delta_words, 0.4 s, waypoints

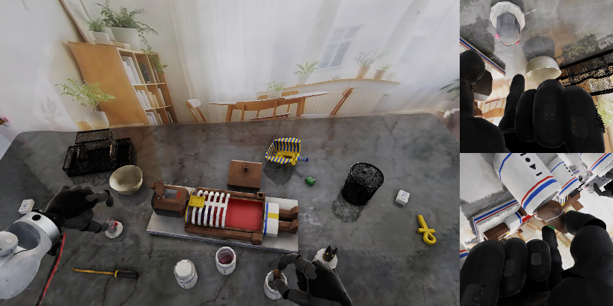R 96 610 192, -95 18 26, -27 -5 -96, 20, tips -11 -135 215, 1 -155 195, -6 -114 116, 1 -118 100, 4 -112 83. L -329 619 337, 45 89 7, -12 -1 99, 44, tips -25 141 199, -15 190 192, -14 134 98, -5 130 90, 3 129 80. Camera 711, -1 75 66, 100 2 0

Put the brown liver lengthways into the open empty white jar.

R left 1 down 15 near 1 tipaway 0 close 20t500500500m500500500l500500500 L right 0 open 1t501500500i501499500m500500500
